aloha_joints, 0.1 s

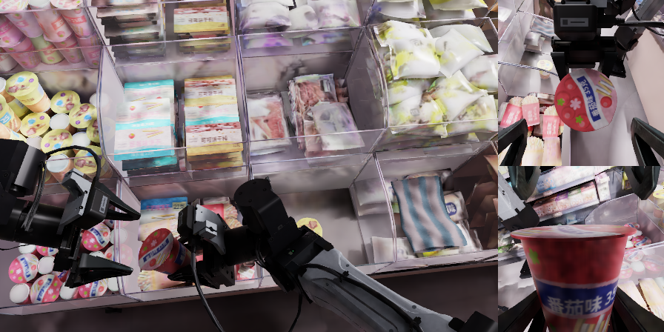R joints 35 82 37 10 -56 -13, 197 28 348, -10 94 -32, 96 0 -28, 51. L joints -9 84 68 -73 61 70, 222 96 409, -13 -86 -49, -96 -2 28, 93. Camera 77 -74 945, 43 -4 -90, -7 -100 1
[-0.156, 1.463, 1.189, -1.272, 1.060, 1.216, 0.95, 0.613, 1.430, 0.653, 0.172, -0.974, -0.219, 0.52]

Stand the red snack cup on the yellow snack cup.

[-0.160, 1.461, 1.189, -1.272, 1.059, 1.210, 0.96, 0.613, 1.430, 0.653, 0.172, -0.974, -0.219, 0.10]
